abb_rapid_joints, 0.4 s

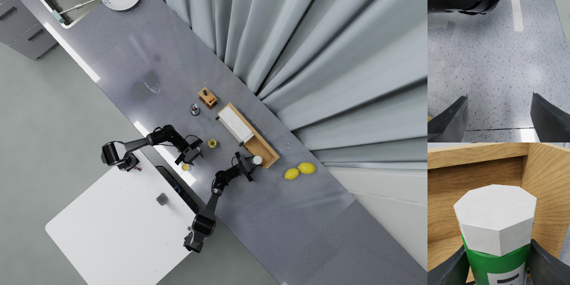R joints 25 119 -75 65 -43 -41, 539 -183 60, 94 -24 -24, -25 -97 -1, 44. L joints -19 97 -80 -47 66 81, 312 25 112, 3 -71 -70, -100 -4 0, 55. Camera 358 -55 1299, 6 7 -100, 75 -66 0
T_ROB_R: MoveAbsJ [25.3,119.3,-75.1,64.8,-42.8,-41.5], vmax, fine, tool0;
T_ROB_R: g_MoveTo 43.9;
T_ROB_L: MoveAbsJ [-19.4,97.4,-80.4,-46.7,66.0,80.6], vmax, fine, tool0;
T_ROB_L: g_MoveTo 54.8;

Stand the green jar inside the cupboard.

T_ROB_R: MoveAbsJ [22.3,126.0,-85.1,66.7,-39.1,-46.0], vmax, fine, tool0;
T_ROB_R: g_MoveTo 0.0;
T_ROB_L: g_MoveTo 54.7;
